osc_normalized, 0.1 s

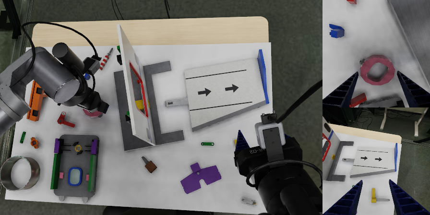R 245 -319 200, 72 19 -67, 26 -97 0, 56. L 339 126 19, 1 0 -100, -35 -94 0, 82. Camera 155 -203 856, 21 13 -97, 3 -99 -13

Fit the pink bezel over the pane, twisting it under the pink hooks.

[0.000, 0.000, 0.000, 0.000, 0.000, 0.000, -0.09, 0.000, 0.000, 0.000, 0.000, 0.000, 0.000, -0.48]
